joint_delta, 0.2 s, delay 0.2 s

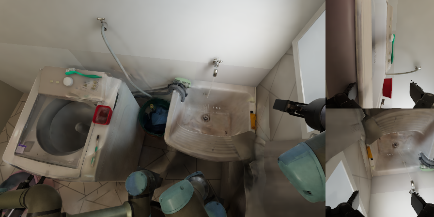R joints 47 -104 51 -58 -71 -39, 387 -264 1038, 46 3 -89, -1 100 3, 87. L joints 206 -41 60 -27 -152 263, -160 772 550, 100 -3 -5, 6 1 100, 88. Camera 98 -8 1525, 34 22 -92, 33 -94 -10

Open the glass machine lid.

R500500500500500500501 L500500498504501501500
